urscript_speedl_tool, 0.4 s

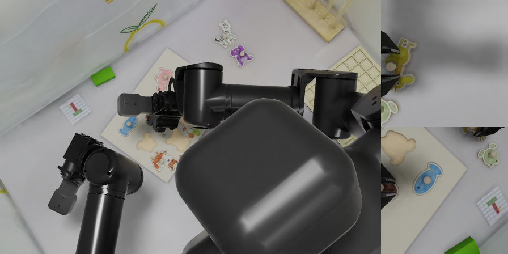R -98 1208 215, -38 92 0, -2 -1 100, 11. L -237 1214 93, 0 100 0, -90 0 44, 26. Camera 1236, 0 99 16, 100 0 0

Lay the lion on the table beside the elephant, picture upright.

speedl(in_tool([0.023, 0.000, -0.056, -0.01, 0.00, 0.00]), a=5) # right
rq_move(255) # right
speedl(in_tool([0.001, -0.001, -0.059, 0.00, 0.00, 0.00]), a=5) # left
rq_move(189) # left
